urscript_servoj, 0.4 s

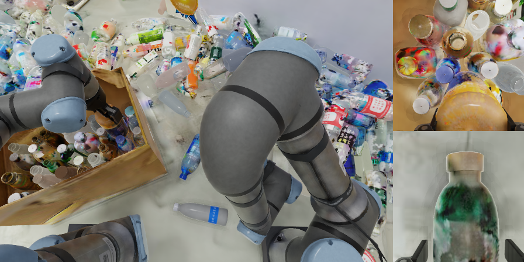R joints -36 -138 -156 24 90 169, 256 -176 24, -1 0 -100, -91 42 1, 87. L joints -74 -85 -130 -55 90 -139, 406 280 295, 0 0 -100, 44 90 0, 67. Camera 87 -17 961, 38 1 -93, 1 -100 0
servoj([-0.6251, -2.4020, -2.7254, 0.4150, 1.5753, 2.9411]) # right
rq_move(2) # right
servoj([-1.2987, -1.4886, -2.2631, -0.9653, 1.5724, -2.4197]) # left
rq_move(59) # left

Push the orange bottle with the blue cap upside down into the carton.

servoj([-0.6251, -2.4059, -2.7247, 0.4185, 1.5754, 2.9411]) # right
rq_move(0) # right
servoj([-1.2987, -1.5235, -2.2921, -0.9010, 1.5718, -2.4193]) # left
rq_move(174) # left
